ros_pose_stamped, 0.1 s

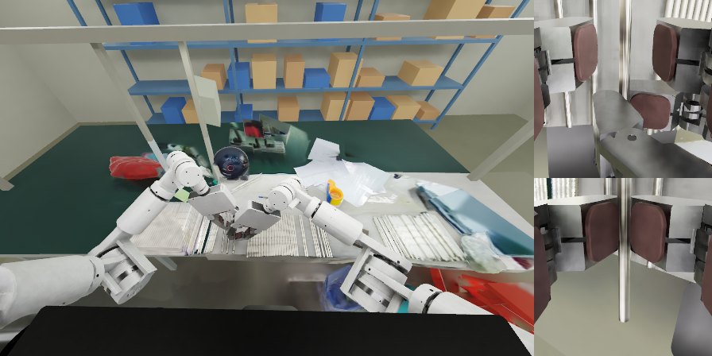R 452 177 61, -3 57 -82, 4 -82 -57, 16. L 505 175 75, 2 -26 -96, 6 -96 26, 49. Base. Camera 63 -2 886, 69 2 -73, 2 -100 -1
right_pose: {position: {x: 0.4522, y: 0.1766, z: 0.0611}, orientation: {x: -0.954, y: -0.022, z: 0.009, w: 0.299}}
right_gripper: {position: 0.0157}
left_pose: {position: {x: 0.5053, y: 0.1753, z: 0.0749}, orientation: {x: 0.991, y: 0.032, z: 0.004, w: 0.133}}
left_gripper: {position: 0.0490}
base: {forward: 0.0000, left: 0.0000, turn_left: 0.000}

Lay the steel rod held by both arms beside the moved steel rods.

right_pose: {position: {x: 0.4521, y: 0.1765, z: 0.0610}, orientation: {x: -0.954, y: -0.022, z: 0.008, w: 0.299}}
right_gripper: {position: 0.0152}
left_pose: {position: {x: 0.5056, y: 0.1741, z: 0.0671}, orientation: {x: 0.991, y: 0.031, z: 0.004, w: 0.133}}
left_gripper: {position: 0.0462}
base: {forward: 0.0000, left: 0.0000, turn_left: -0.001}
